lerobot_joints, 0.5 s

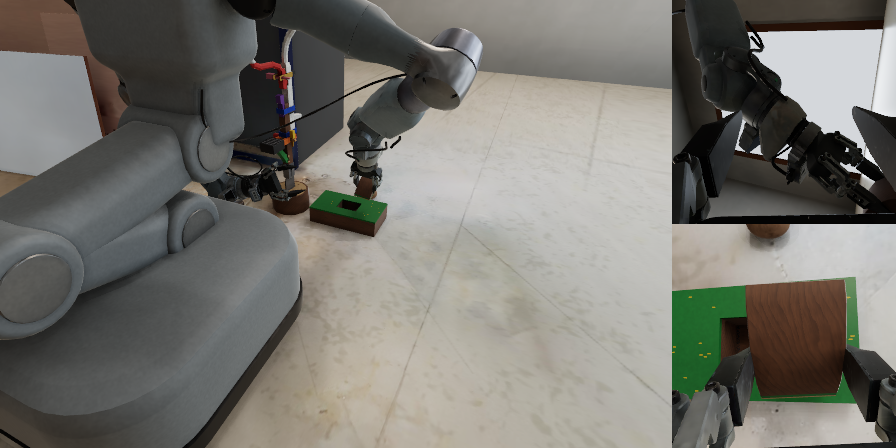R joints -47 23 -32 106 92 -16 29, 391 -282 146, 46 14 -88, 2 -99 -15, 53. L joints 32 -70 80 -55 62 -8 -76, 212 -141 235, 1 -94 34, 0 -34 -94, 72. Camera -670 -640 755, 76 33 -56, 40 -92 0
{"right_j1.pos": -47.2, "right_j2.pos": 23.2, "right_j3.pos": -31.5, "right_j4.pos": 105.8, "right_j5.pos": 92.1, "right_j6.pos": -15.6, "right_j7.pos": 29.3, "right_grip.pos": 52, "left_j1.pos": 32.4, "left_j2.pos": -69.7, "left_j3.pos": 80.3, "left_j4.pos": -55.3, "left_j5.pos": 61.6, "left_j6.pos": -7.8, "left_j7.pos": -76.5, "left_grip.pos": 71}

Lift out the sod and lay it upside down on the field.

{"right_j1.pos": -47.8, "right_j2.pos": 31.6, "right_j3.pos": -30.9, "right_j4.pos": 99.4, "right_j5.pos": 84.8, "right_j6.pos": -15.6, "right_j7.pos": 36.7, "right_grip.pos": 12, "left_j1.pos": 32.4, "left_j2.pos": -69.7, "left_j3.pos": 80.3, "left_j4.pos": -55.3, "left_j5.pos": 61.6, "left_j6.pos": -7.8, "left_j7.pos": -76.5, "left_grip.pos": 71}
